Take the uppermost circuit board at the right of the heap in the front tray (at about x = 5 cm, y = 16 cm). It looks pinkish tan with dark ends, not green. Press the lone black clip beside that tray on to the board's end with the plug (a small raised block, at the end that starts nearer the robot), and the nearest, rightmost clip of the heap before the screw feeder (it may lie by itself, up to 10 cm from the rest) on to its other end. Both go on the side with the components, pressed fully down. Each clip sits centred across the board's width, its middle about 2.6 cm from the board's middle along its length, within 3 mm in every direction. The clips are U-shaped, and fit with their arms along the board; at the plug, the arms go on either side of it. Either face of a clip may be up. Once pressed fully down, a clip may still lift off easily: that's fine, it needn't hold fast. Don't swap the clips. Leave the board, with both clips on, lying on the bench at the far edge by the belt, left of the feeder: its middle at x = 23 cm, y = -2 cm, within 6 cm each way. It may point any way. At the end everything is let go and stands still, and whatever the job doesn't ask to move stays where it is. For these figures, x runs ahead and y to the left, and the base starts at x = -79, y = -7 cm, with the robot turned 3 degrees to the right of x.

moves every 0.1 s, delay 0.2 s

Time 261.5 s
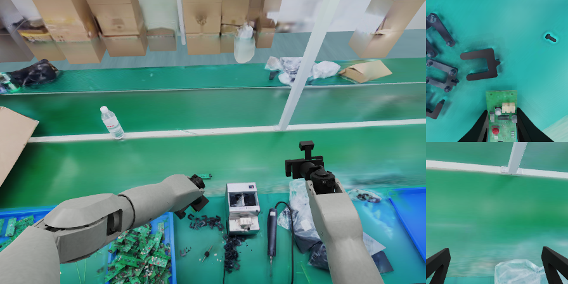C554 R584683360506562578599487504089e579652209 L480746334499600498428501570026e425622273 E500553

L499499503
L499499502
hold
hold
L499500501501500500514
L499500501501500500513
L500501500500500499508
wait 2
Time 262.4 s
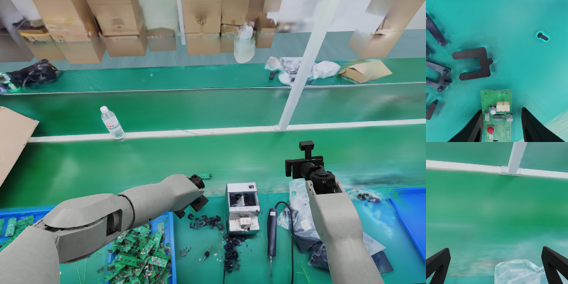C554 R584683360506562578599487504089e579652209 L480746335499600500429499570038e425622273 E500553

hold
L499496499
L500493499
L500491499
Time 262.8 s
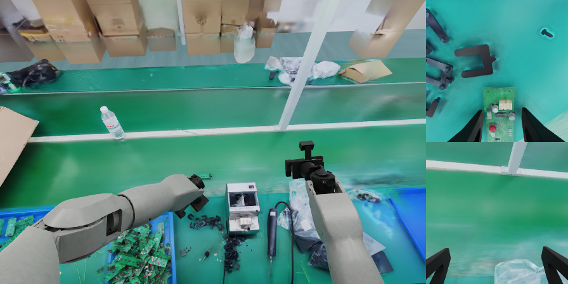C554 R584683360506562578599487504089e579652209 L481746335500600500429500570038e425622273 E500553

L498491500
L494482498500492501500
L493472494500485501500
L494474483499482499500
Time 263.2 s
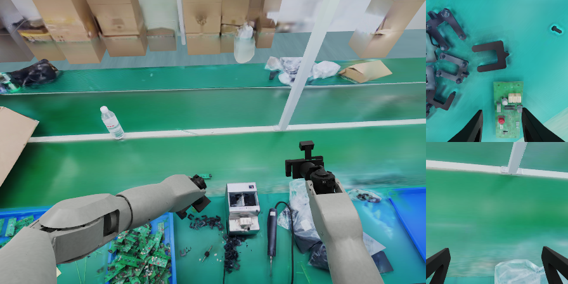C554 R584683360506562578599487504089e579652209 L482741335499600500427499568038e421622271 E500553

L489484472498482500500
L488496460497482500500e472502477
L488501457498483500500e473499479
L488499464500482500495
